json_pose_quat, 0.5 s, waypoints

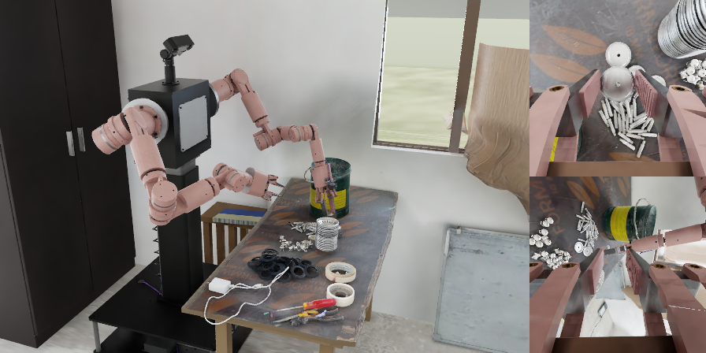R 393 -37 246, 30 84 -46, 15 43 89, 27. L 537 178 95, 27 -13 -95, -42 -91 1, 40. Camera 939 -1676 929, -32 88 -34, 94 34 0
{"right": {"position": [0.393, -0.037, 0.246], "rotation": [0.089, 0.145, 0.842, 0.512], "gripper": 0.027}, "left": {"position": [0.537, 0.178, 0.095], "rotation": [0.036, 0.965, -0.213, 0.146], "gripper": 0.040}}

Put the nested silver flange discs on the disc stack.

{"right": {"rotation": [0.087, 0.145, 0.842, 0.512], "gripper": 0.028}, "left": {"position": [0.554, 0.170, 0.082], "rotation": [0.036, 0.965, -0.217, 0.146], "gripper": 0.034}}
